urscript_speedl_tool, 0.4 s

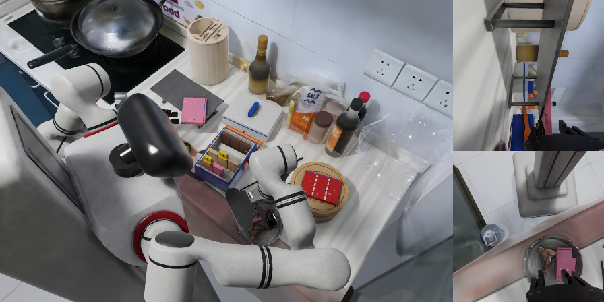R 98 889 335, 0 100 0, -43 0 90, 35. L -180 891 697, 100 0 4, 0 -100 0, 31. Camera 978, 0 84 54, 100 0 0

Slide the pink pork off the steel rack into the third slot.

speedl(in_tool([0.000, 0.000, 0.000, 0.00, 0.00, 0.00]), a=5) # right
rq_move(114) # right
speedl(in_tool([0.002, 0.001, 0.068, 0.00, 0.00, 0.00]), a=5) # left
rq_move(134) # left
